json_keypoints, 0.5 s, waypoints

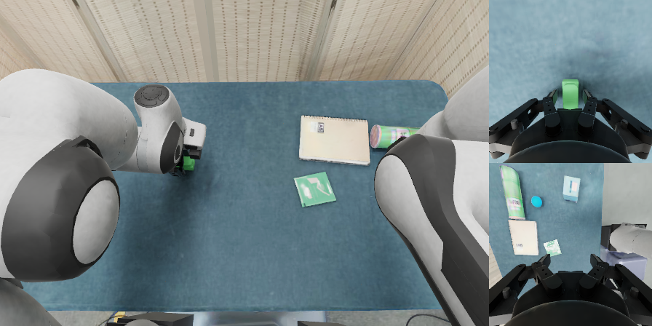R 328 -254 307, -3 1 -100, -100 0 3, 85. L 493 212 22, 0 0 -100, -100 4 0, 55. Camera 138 2 850, 40 3 -92, 6 -100 0
{"right": {"points": [331.2, -255.3, 426.7, 380.5, -253.9, 305.4, 275.6, -254.1, 308.2]}, "left": {"points": [492.9, 211.8, 142.1, 455.1, 213.3, 22.2, 530.1, 210.4, 22.0]}}

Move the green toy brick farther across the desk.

{"left": {"points": [491.6, 212.6, 193.1, 438.7, 214.4, 73.3, 543.7, 210.2, 72.9]}}
